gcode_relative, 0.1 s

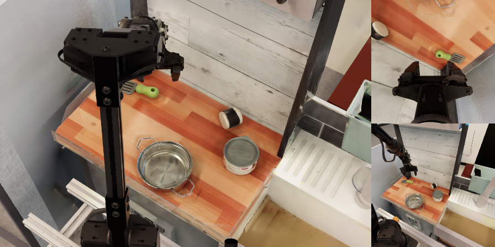R 320 180 104, 23 10 -97, -55 83 -4, 51. Camera -191 -232 903, 46 32 -83, 57 -82 0

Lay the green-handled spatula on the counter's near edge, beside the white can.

G91 G1 X0.4 Y2.7 Z-3.0 A-0.9 B0.5 C3.4 S51.2
